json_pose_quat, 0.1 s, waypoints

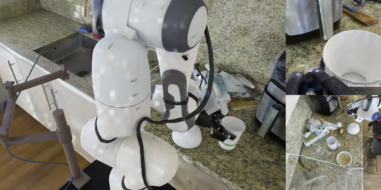R 438 -119 132, 54 -72 -44, -80 -59 -2, 82. Camera -265 -279 816, 59 51 -63, 65 -76 0
{"arm": {"position": [0.438, -0.119, 0.132], "rotation": [0.233, 0.755, -0.386, 0.476], "gripper": 0.082}}

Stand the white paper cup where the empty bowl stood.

{"arm": {"position": [0.433, -0.084, 0.171], "rotation": [0.226, 0.768, -0.359, 0.480]}}
